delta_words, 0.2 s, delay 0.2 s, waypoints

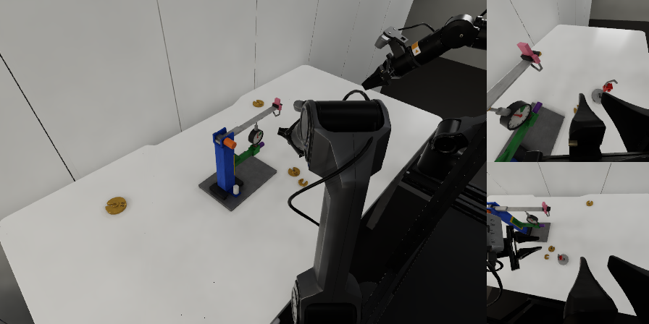R 347 405 738, -56 76 34, 60 9 79, 36. L 175 530 650, 20 60 77, 94 9 -32, 33. Camera 686, 0 69 72, 100 0 0

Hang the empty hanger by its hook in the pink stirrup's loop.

R right 1 away 1 tipaway 0 open 1 L right 44 down 29 near 4 tipnear 1 cw 4 tipright 2 close 1
